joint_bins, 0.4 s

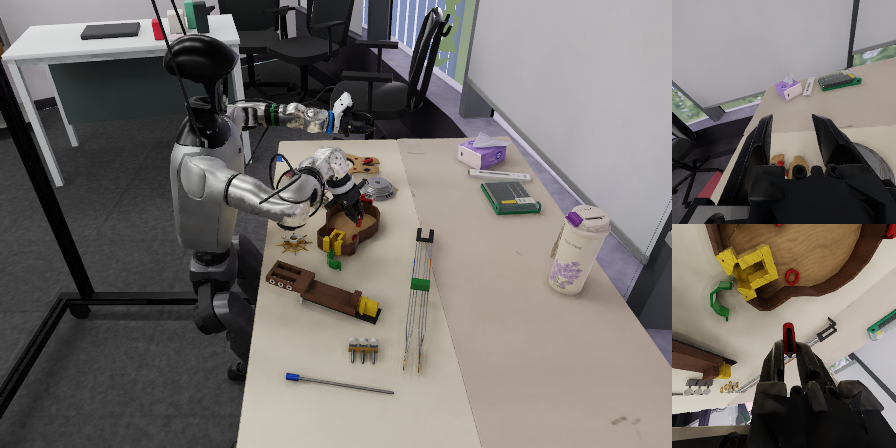R joints -86 -42 76 -17 -23 39 81, 322 -40 110, 39 0 -92, 68 68 29, 13. L joints -10 70 -1 -8 -57 17 19, 373 334 178, 97 20 -14, 15 -95 -29, 44. Camera 257 -963 768, 1 81 -59, 100 -2 0

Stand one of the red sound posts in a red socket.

105 160 167 151 139 120 120 0 128 128 128 128 128 128 128 140
